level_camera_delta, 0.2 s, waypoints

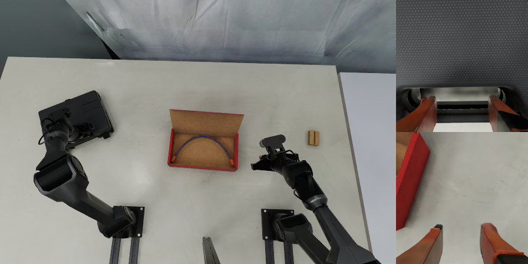R 259 840 169, -9 92 37, 97 0 23, 36. L -493 919 274, -6 99 14, 91 0 42, 50. Camera 971, 0 95 31, 100 0 0

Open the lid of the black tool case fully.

R499493503503500501501 L533512464492499496501
